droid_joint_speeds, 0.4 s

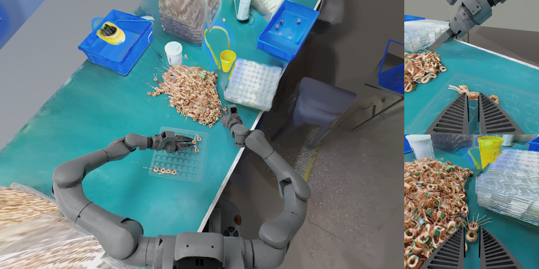R joints -4 -43 -48 -103 90 -43 -49, 723 -132 40, 77 13 -63, 17 -99 0, 27. L joints -57 63 145 -101 -71 -16 -30, 517 59 33, 24 -84 -49, -96 -27 0, 19. Camera 51 5 1143, 42 0 -91, 3 -100 1

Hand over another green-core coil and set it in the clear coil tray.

[0.00, 0.02, -0.02, 0.04, -0.04, 0.02, 0.04, 0.76, -0.02, 0.00, 0.01, -0.02, 0.01, 0.03, 0.01, 0.68]
